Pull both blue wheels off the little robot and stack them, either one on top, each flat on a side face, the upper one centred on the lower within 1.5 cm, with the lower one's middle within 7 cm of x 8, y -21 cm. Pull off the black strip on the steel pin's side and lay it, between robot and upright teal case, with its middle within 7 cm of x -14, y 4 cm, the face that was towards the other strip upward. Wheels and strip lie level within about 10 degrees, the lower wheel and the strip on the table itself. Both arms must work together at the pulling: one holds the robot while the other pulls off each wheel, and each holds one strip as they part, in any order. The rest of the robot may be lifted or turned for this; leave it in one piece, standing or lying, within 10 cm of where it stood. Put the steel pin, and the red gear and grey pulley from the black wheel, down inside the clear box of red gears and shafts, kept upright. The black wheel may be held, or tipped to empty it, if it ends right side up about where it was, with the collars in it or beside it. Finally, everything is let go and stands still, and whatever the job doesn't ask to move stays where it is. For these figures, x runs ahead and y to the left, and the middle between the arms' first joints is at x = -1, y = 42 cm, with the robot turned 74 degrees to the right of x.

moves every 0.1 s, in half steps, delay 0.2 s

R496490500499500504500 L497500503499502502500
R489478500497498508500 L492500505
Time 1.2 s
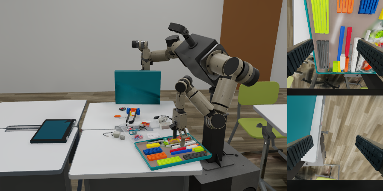C520 R504676803500600501466499594076e503624859 L547689579501600502463498593076e593653574

R487474500497498508500 L490500505499504502500
R487474500497498508500e500468513 L490498505499506502500e507484475
R485474501495498507500e503466516 L492498505501504503500e508482471
R484474503497500508500 L493498502499504502500
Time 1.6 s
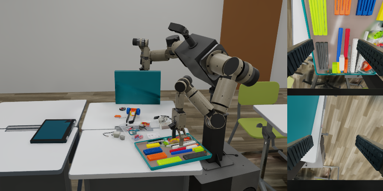C520 R502672803495600499465499594076e503622859 L545689580499600502465498594076e593652573

R487478500497500508500 L492498504499504502500
R487478500497498508500 L492500505499504504500
R489474500497498508500 L492500505e503490486
R487474500497498508500 L492500505499504502500e502486484
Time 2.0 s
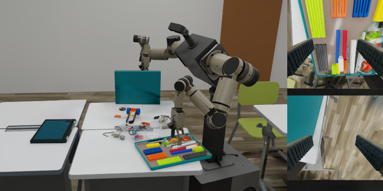C520 R499667803490599497465499594076e503617861 L543689581497600502468498595076e593650570

R487476500497498508500 L490498503499504502500
R487474500495498507500 L492498505501504503500
R487474501495498507500 L491498507500504504500
R487476501497500508500 L492500505499504502500
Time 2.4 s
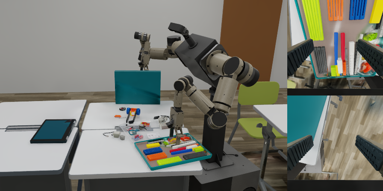C520 R497661803485599494463500593076e503615861 L541688582496600501470497595076e593648568

R488476498497500508500 L492500505499504502500
R488476498497498508500 L490498505499504504500
R485474499497498508500 L490498505499504502500
R486474497497498508500 L492500505499504502500
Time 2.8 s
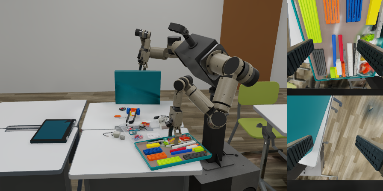C520 R494656803480598492463500593076e503613862 L540688583493600501473497596076e593648569

R488476498497498508500 L492500505499504502500
R488476498495498507500 L492498505501506503500
R488476498495498507500 L492498505
R487476495497500508500 L492500505499504502500
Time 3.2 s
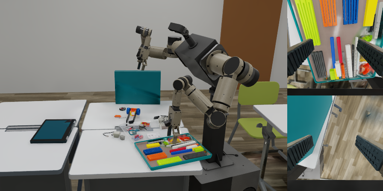C520 R491651803475596490461500592076e502611862 L538688585492600501476497597076e592648569

R486478491497500508500e487494484 L490500505499504504500
R485478488497498508500 L490498505499504504500
R485478488498498506500 L491498507
R486478491498500506500 L491500507499504502500
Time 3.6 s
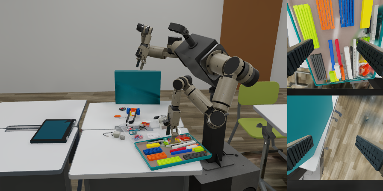C520 R488646802470594487461500592076e501609860 L536688586490599501479497598076e592648569

R487476489497500508500 L492500505500504504500
R487478489496500505500 L492498504501504503500
R488482487496500505500 L492498505499504502500e493506514
R487484483 L489498507499504504500e491510518
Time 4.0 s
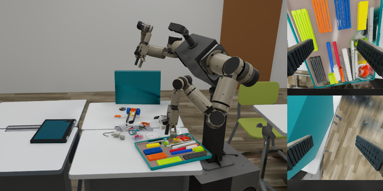C520 R486641800466593485460500592076e498607858 L534688587488599501482496598076e591648570

R486482480499498504500 L488500509499506502500
R487482483498498506500 L491500507499506502500
R487484483 L490498505
R488484481499500504500 L490500505501504503500
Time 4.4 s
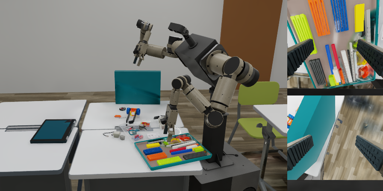C520 R483637796463591484459500591076e497604855 L532687588486599501485497599076e590649572

R491488488 L494500504
R492490486499500504500e499486497 L492500505499504504500e494510517
R488488481e496482492 L484498509498506506500e492510521
R486486480499500504500 L484498513500508504500
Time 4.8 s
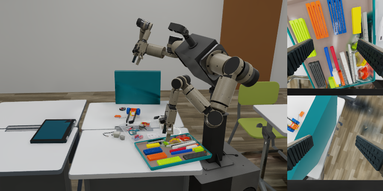C520 R481634793461590483459500591076e495602853 L530687589484599501488497599076e589649572

R490488481 L486498510499508504500
R491488479499500504500 L485498507499506504500
R487486478 L484498509500506504500
R487486478499500504500 L483498511500508504500e492510521
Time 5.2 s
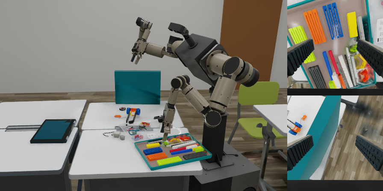C520 R478632788458589482459500591076e494599850 L526687591480598502493497600076e588650575

R491488479 L486498510499506504500e490512526
R491488479497502503500 L485500512499506504500
R489486479 L485500512500508504500
R487486478499500504500 L486498510500508504500
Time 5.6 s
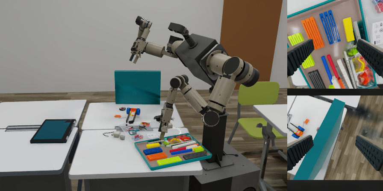C520 R476629784456588481459500591076e492596846 L523686593477597502498497600076e586651578

R489488479 L486498510499506504500e494510521
R491492479499502502500 L486498510498506506500e493512525
R489492477 L486498514500508506500
R490492475499502504500 L487498512500508504500
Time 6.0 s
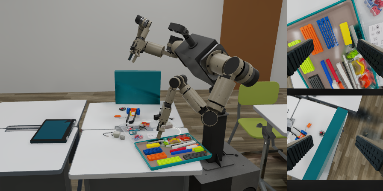C520 R473627779454587480460500592076e490594843 L520686595474597503504498600076e585652580

R490492475 L485498512500508504500
R492494476499504502500 L487498512500508504500e496510522
R492496476 L487498512500508504500e495512526
R493498474499504502500 L486498514502508505500
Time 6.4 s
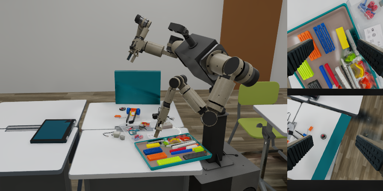C520 R471625774452586481462500593076e489592838 L517685598470595504510498600076e585653582

R492498476499506502500 L487498512500506504500
R494500476499506502500 L489498513500506504500
R494502475499506502500 L488498515502508505500e499510519
R495504473499506502500 L488498515502508507500e498512523
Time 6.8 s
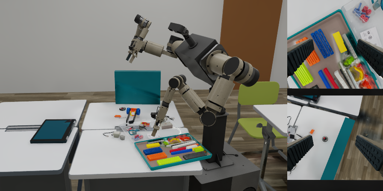C520 R469625769451585482466500594076e488590833 L514685600467594507515498599076e584654585

R494502475500506500500 L488498515500508506500
R496504475500508500500 L491500514500508504500
R497506473500508500500 L490498516502508505500
R497506473500508500500 L490498516502508505500e498508518
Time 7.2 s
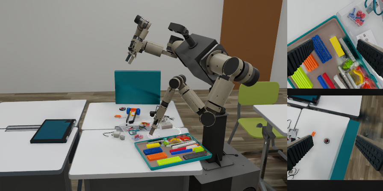C520 R468625763449585485471500596076e487588827 L511684603463593509521498598076e584656588

R496506475500508500500 L489498513500508504500e498508523
R496508477500506500500 L490498516502508505500
R496508475500508500500 L491498518502508505500
R497510473500508500500 L491498518502508505500
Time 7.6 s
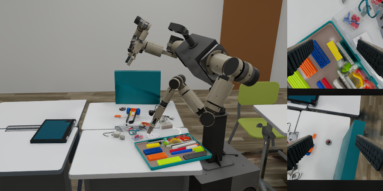C520 R467627758449585488476500597076e486587820 L509684606461591513527498596076e584657590

R496508475500506500500 L490496516502508505500
R498510478500506500500 L493498514502506505494e499508519
R498514478499508502500 L492498516502508507494e500510523
R498516478500508500500 L491498520502508507500
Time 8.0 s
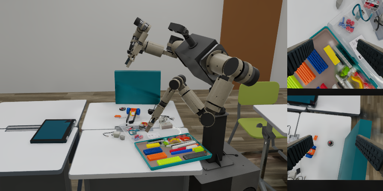C520 R467629753448585491482500598076e486586814 L507683610458589517533498594075e585658591

R497514480 L492498516502506505500
R497516480500504500500 L494498517502508505500
R498520482499506502500 L494496517502508505500
R498520482500506500500 L494496517502508505500
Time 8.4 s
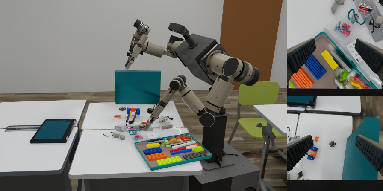C520 R466632748448585493487500599076e486587809 L505683613455587521538498592071e585660594

R498518482 L492498516502508505500e499506519
R499520485500504500500 L494498515502508505500e500508523
R499522487 L493498519502508505500
R499524487500502500500 L491498518502508505500
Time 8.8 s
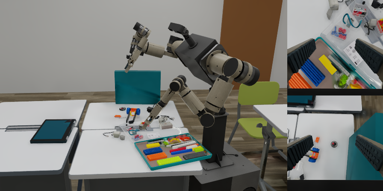C520 R465637744447585495490500600076e487588804 L503682617453584525544498590071e586660596

R499522487500504500500 L494498517502508505500
R500522489500504500495 L494498515502508505495
R499526491500502500495 L494498517502508505495
R498526493 L494498517502508505500e501506515
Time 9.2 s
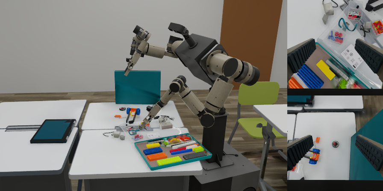C520 R465642742447585497493500600076e487591802 L502681621451582530549498587070e586661598

R498524493 L494498517502508505500e500506517
R500524494 L492496516504508506500
R500526494 L492496516502508505500
R500526494 L494498517502508505500
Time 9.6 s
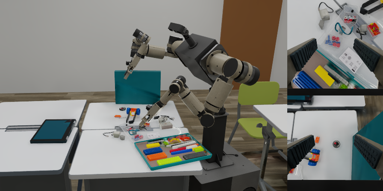C520 R465647740447585497494500600072e486594800 L500681624449579534555499584067e587662599

R500524496 L494498517502508505500
R500526496 L494498517502506505500
R500526494 L493498519502508505500e501504515
R500526494 L493498519502508505500
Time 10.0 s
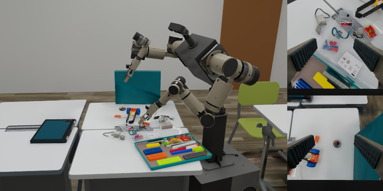C520 R465653739447585497494500600072e486597800 L499680628448576539559499581067e587663600

R500526496 L494496517504506506500
R500526496500502500494 L497500509
R500526494500502500494
R500526494
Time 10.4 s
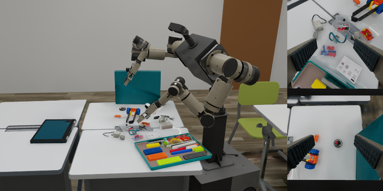C520 R464658738447585497494499600072e486601799 L497679631447573543563500577067e587663602

R500524496
R501514498
R501512498
R500516496 Le497500514
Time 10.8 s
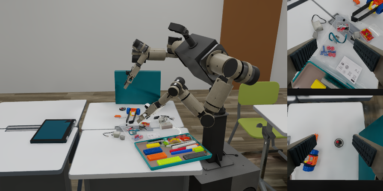C520 R464663737447585498494499600067e487604798 L497680631447573543563500577067e587663602

R500518496 Le496500516
R499516497
R499514497
R501512496
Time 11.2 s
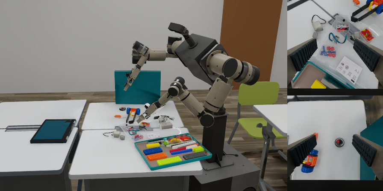C520 R464667736447585498494499600067e487606798 L497680631447573543564500577067e587663603

R501510498
R499510497
R499510497
R501508498
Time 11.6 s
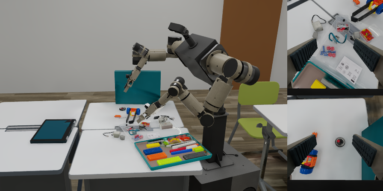C520 R464669736447585498494499600067e487607797 L497680631447573543563500577067e587663604

R501508498 Le497500514
R499506497 Le496500516
R499506497
R501506498
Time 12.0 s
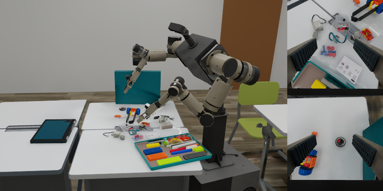C520 R464671736447585498494499600067e487608797 L497680631447573543563500577067e587663605

R501504498
R501504498
R499504497
R499504497
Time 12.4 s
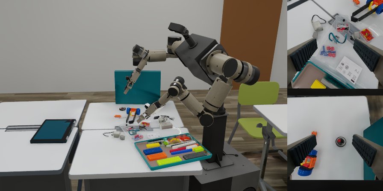C520 R464672735447585498494499600067e487609797 L497680631447573543563500577067e587663605

R500504500
R500504500
R501504498
R501504498
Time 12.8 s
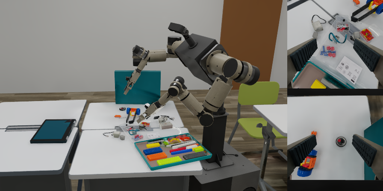C520 R464673735447585498494499600067e487610797 L497680631447573543563500577067e587663606

R499504497
R499504497
R501504498
hold
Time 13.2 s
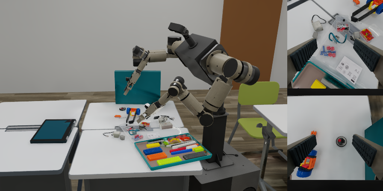C520 R464674735447585498494499600067e487610797 L497680631447573543563500577067e587663606

hold
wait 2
R499512504500502506500
R497522508498502510500
R499526508499502508500
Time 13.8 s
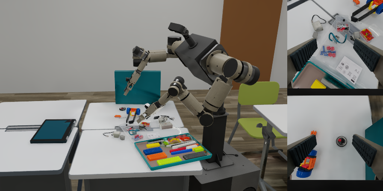C520 R464675735446584498495500600067e488611797 L497680631447573543563500577067e587663606

R498520506500502506500
R498520506502500507500
R499524508501502509500
R499526508499502508500
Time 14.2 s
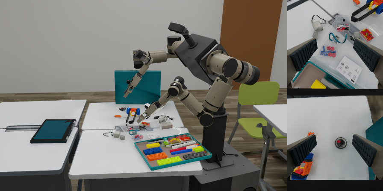C520 R463680736441581498496500600067e488614797 L497680631447573543563500577067e587663606

R500520506500500506500
R500520506502500507495
R498522506501502509495
R498522506499502508500
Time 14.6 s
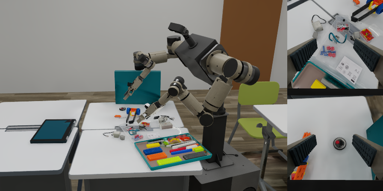C520 R463685738436577499497499600067e489618796 L497680631447573543563500577067e587663606

R500520506500500506500e500496494
R500518506500500506500e499492491
R497514508500502506500
R498516506500502504500
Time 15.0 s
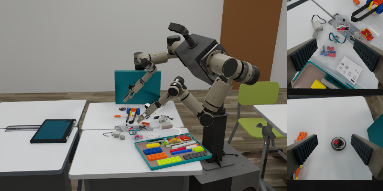C520 R463689739432573499498500600063e490619795 L497680631447573543563500577067e587663606

R499514504500500504500
R500512504500500504500
R501512503500500504500e500492487
R499510502e499484487
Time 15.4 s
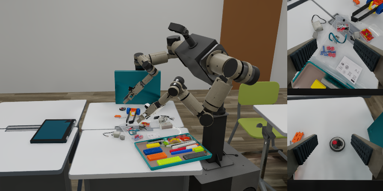C520 R462692740429570500499499600063e490621794 L497680631447573543563500577067e587663606

R497506503500500504500
R499506502
R501508503
R499508502499502502500
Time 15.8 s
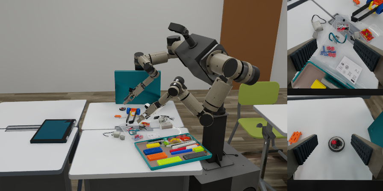C520 R462694741427568500499499600063e491620792 L497680631447573543563500577067e587663606

R499506502e500490487
R499506502501500503500e500486487
R497504501
R499504502
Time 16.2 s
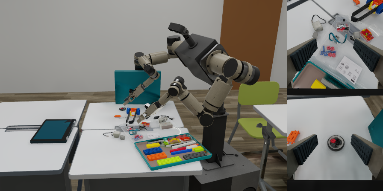C520 R462696741426567501500499600063e491619791 L497680631447573543563500577067e587663606

R499504502499500502500
R500504500
R502504501499500502500e502490488
R499504502e500488487
